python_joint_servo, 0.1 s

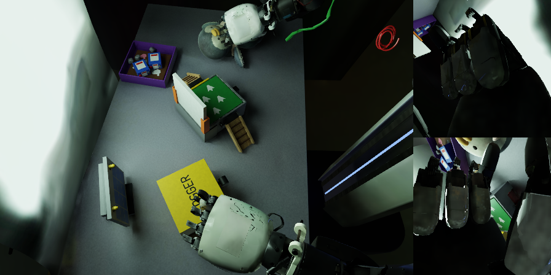R joints -32 -49 32 -87 -53 -4, 371 -263 107, -5 -16 -99, -97 -22 9, 36, tips 41 103 69, 45 42 75, 24 75 5, 38 73 -10, 51 70 -25. L joints 74 -32 58 -10 -62 34, 438 283 188, 7 -74 -67, 93 -19 31, 35, tips 34 -99 76, 37 -39 78, 22 -73 12, 37 -72 -1, 51 -71 -14. Camera 461 380 678, 1 -46 -89, -100 -2 0
right.servo_j([-0.561, -0.847, 0.556, -1.518, -0.932, -0.073])
right.gripper.move(0.036)
right.move_thumb(0.041, 0.103, 0.069)
right.move_index(0.045, 0.042, 0.075)
right.move_middle(0.024, 0.075, 0.005)
right.move_ring(0.038, 0.073, -0.010)
right.move_little(0.051, 0.070, -0.025)
left.servo_j([1.283, -0.556, 1.016, -0.178, -1.080, 0.596])
left.gripper.move(0.035)
left.move_thumb(0.034, -0.099, 0.076)
left.move_index(0.037, -0.039, 0.078)
left.move_middle(0.022, -0.073, 0.012)
left.move_ring(0.037, -0.072, -0.001)
left.move_little(0.051, -0.071, -0.014)

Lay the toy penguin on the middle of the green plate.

right.servo_j([-0.612, -0.946, 0.595, -1.548, -0.949, -0.099])
right.gripper.move(0.042)
right.move_thumb(0.041, 0.102, 0.069)
right.move_index(0.045, 0.043, 0.074)
left.gripper.move(0.041)
left.move_thumb(0.034, -0.099, 0.075)
